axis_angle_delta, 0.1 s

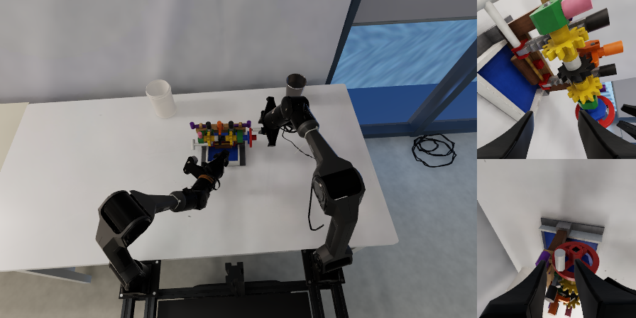R 439 -134 193, 35 33 -88, -94 5 -35, 30. L 366 14 120, 84 -38 -39, 20 -45 87, 50. Camera -124 -39 979, 49 0 -87, -5 -100 -3

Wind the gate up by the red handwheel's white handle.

right position: 0.7 0.4 -1.5; rotation: 0.08 -1.00 0.02 0.6; gripper: 3.0
left position: 0.0 0.0 0.0; gripper: 5.0
